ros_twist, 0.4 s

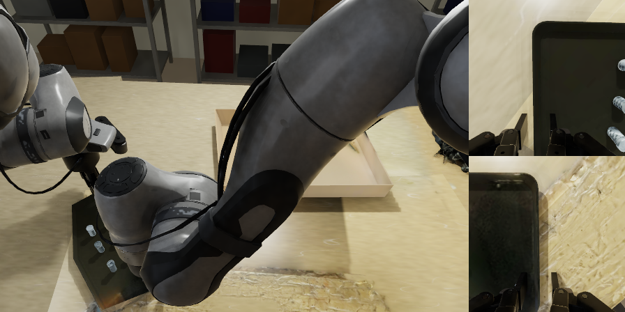R 325 172 17, 1 1 -100, -80 -60 -2, 31. L 572 347 20, -2 -1 -100, -80 -60 2, 30. Camera 14 34 706, 70 -4 -72, -6 -100 0

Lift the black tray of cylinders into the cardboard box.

right_twist: {linear: {x: -0.001, y: -0.001, z: 0.000}, angular: {x: 0.00, y: 0.00, z: 0.00}}
right_gripper: {position: 0.031}
left_twist: {linear: {x: -0.001, y: 0.000, z: 0.000}, angular: {x: 0.00, y: 0.00, z: 0.00}}
left_gripper: {position: 0.031}
